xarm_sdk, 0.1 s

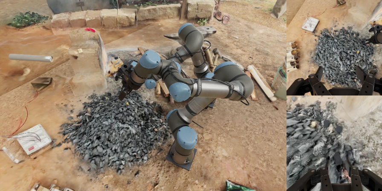R 617 57 250, 33 11 -94, 30 -95 0, 45. L 373 347 598, 49 2 -87, -1 -100 -3, 88. Camera -45 898 1289, 34 -61 -71, -87 -49 0
right.set_servo_cartesian([616.8, 57.1, 250.3, -179.9, -20.2, 17.4])
right.set_gripper_position(438)
left.set_servo_cartesian([372.8, 347.1, 598.4, -178.3, -29.1, -1.2])
left.set_gripper_position(850)

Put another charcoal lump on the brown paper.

right.set_servo_cartesian([617.6, 57.6, 247.1, -180.0, -19.9, 19.1])
right.set_gripper_position(442)
